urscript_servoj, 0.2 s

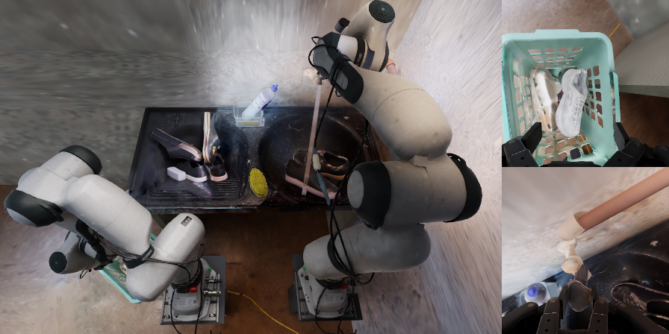R joints 16 -11 -18 -116 7 131 21, 615 -260 322, 44 13 -89, -40 -86 -32, 33. L joints 56 40 14 -137 -86 152 105, 127 618 -245, 32 -9 -94, 69 -66 30, 89. Camera -184 17 1000, 51 0 -86, -2 -100 -1
servoj([0.2715, -0.1903, -0.3147, -2.0199, 0.1264, 2.2853, 0.3671]) # right
rq_move(161) # right
servoj([0.9854, 0.7029, 0.2518, -2.3848, -1.5095, 2.6460, 1.8248]) # left
rq_move(0) # left

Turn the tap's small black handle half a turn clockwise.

servoj([0.2249, -0.1808, -0.2668, -2.0212, 0.1155, 2.2968, 0.8397]) # right
rq_move(255) # right
